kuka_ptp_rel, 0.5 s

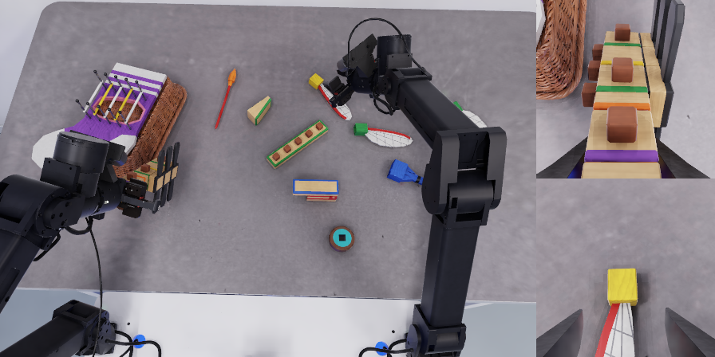R joints 6 131 101 -16 -30 -28, 571 -153 62, 52 56 -65, 73 -69 0, 49. L joints -18 60 56 -57 0 -1, 242 234 165, 45 -13 -88, -26 -96 1, 31. Camera -12 -14 824, 39 1 -92, 3 -100 0

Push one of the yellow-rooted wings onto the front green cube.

R: PTP_REL {A1 0.10, A2 0.07, A3 0.11, A4 -0.01, A5 0.05, A6 0.08}
R: GRIP(49.7)
L: PTP_REL {A1 0.00, A2 -0.26, A3 0.00, A4 0.00, A5 -0.45, A6 0.04}
L: GRIP(16.1)
